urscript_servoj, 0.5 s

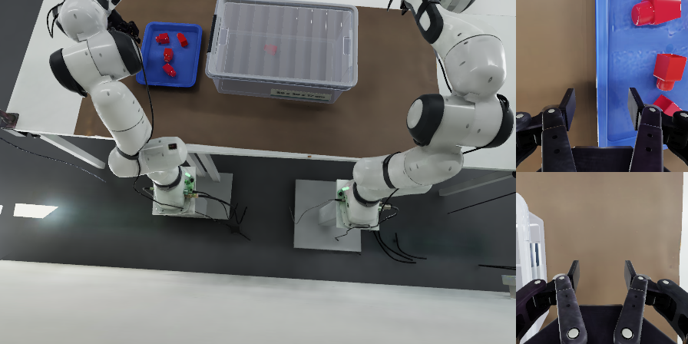R joints -4 -7 -3 -110 0 121 -4, 603 -474 310, 29 -2 -96, -3 -100 1, 56. L joints 13 18 10 -105 -20 115 36, 557 629 93, 0 -28 -96, 1 -96 28, 55. Camera -277 30 1180, 26 1 -97, 8 -100 1
servoj([-0.0675, -0.1182, -0.0557, -1.9263, -0.0074, 2.1189, -0.0641]) # right
rq_move(96) # right
servoj([0.2255, 0.3098, 0.1728, -1.8361, -0.3461, 2.0005, 0.6240]) # left
rq_move(98) # left

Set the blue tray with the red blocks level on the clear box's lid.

servoj([-0.0666, -0.1143, -0.0559, -1.9209, 0.0255, 2.1146, -0.0814]) # right
servoj([0.2289, 0.3179, 0.1737, -1.8308, -0.3676, 1.9877, 0.6416]) # left
